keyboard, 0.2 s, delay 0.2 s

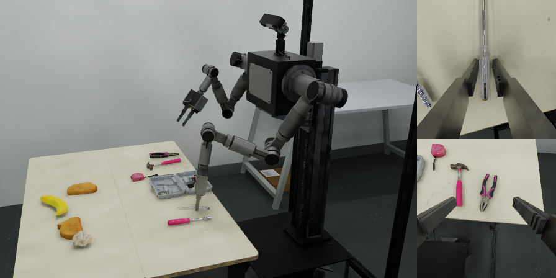R -142 689 2157, -56 79 -24, -40 0 92, 75. L -46 858 1554, -15 99 1, 2 0 100, 18. Camera 872, 0 34 94, 100 0 0

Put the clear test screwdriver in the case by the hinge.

L> d1 r5 x18
